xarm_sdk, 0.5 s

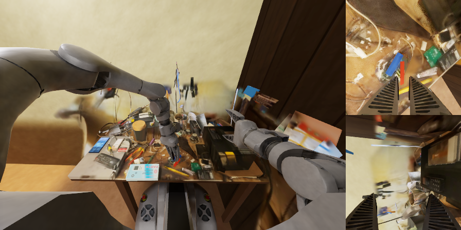R 193 -241 296, 95 3 -30, -30 0 -95, 119. L 181 8 50, -16 -23 -96, -56 -78 28, 24. Base. Camera -237 23 592, 86 0 -50, 0 -100 0
right.set_servo_cartesian([193.4, -240.7, 296.0, -107.6, 0.4, -88.6])
right.set_gripper_position(844)
left.set_servo_cartesian([181.1, 8.4, 50.4, 163.9, -0.1, -35.9])
left.set_gripper_position(171)
base.move(0.0, 0.0, 0.0)

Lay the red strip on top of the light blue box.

right.set_gripper_position(843)
left.set_servo_cartesian([180.2, 6.1, 43.4, 163.9, -0.1, -35.9])
left.set_gripper_position(188)
base.move(-0.1, 0.0, 0.0)
